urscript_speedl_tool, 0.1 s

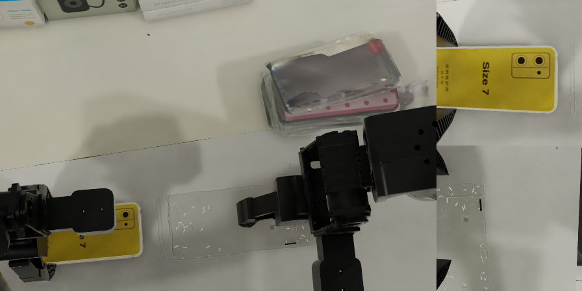R 87 857 123, -18 98 -2, -98 -18 -11, 94. L -240 865 94, 0 100 0, 9 0 -100, 75. Camera 889, 0 97 25, 100 0 0

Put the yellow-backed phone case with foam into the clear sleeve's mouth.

speedl(in_tool([-0.014, -0.006, 0.098, 0.00, 0.00, 0.00]), a=5) # right
rq_move(0) # right
speedl(in_tool([0.088, 0.012, 0.042, 0.05, -0.08, -0.01]), a=5) # left
rq_move(93) # left
